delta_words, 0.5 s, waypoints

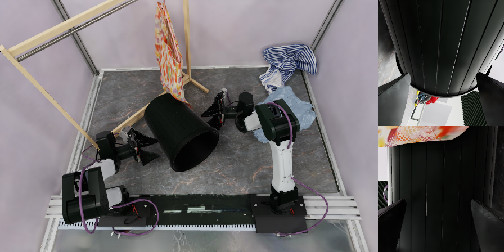R 34 852 522, -100 2 0, 2 100 -7, 84. L -169 840 385, 88 19 44, 7 -96 26, 84. Camera 963, -3 87 50, 100 4 0

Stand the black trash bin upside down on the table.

R left 6 down 7 away 7 tipnear 3 cw 1 L left 6 up 6 away 11 tipaway 3 ccw 1 tipleft 1
